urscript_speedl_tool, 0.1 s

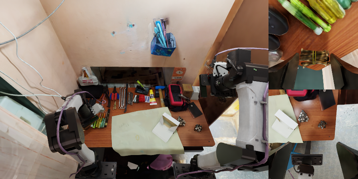R 352 501 372, 0 87 50, 100 0 -1, 87. L -318 766 353, 5 100 0, 59 -3 -81, 60. Camera 824, -1 77 64, 100 1 0

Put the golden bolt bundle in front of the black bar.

speedl(in_tool([0.000, 0.000, 0.000, 0.00, 0.00, 0.00]), a=5) # right
rq_move(0) # right
speedl(in_tool([-0.004, -0.005, 0.004, -0.02, -0.02, 0.00]), a=5) # left
rq_move(199) # left
